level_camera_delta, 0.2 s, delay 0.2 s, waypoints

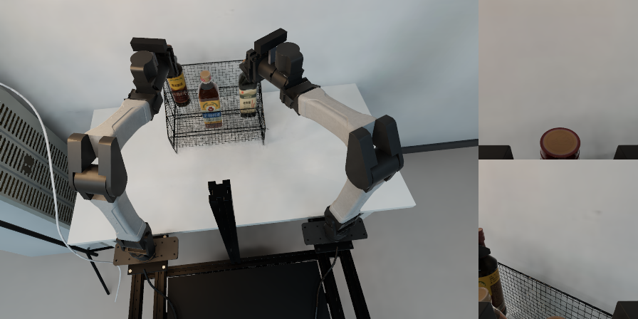R 8 575 662, -62 9 78, 78 2 62, 31. L -243 590 714, 11 4 99, 99 0 -11, 26. Camera 893, -2 87 49, 100 2 0

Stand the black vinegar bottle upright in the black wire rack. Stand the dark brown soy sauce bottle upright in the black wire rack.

R504536500503499500469 L500546504503499499474
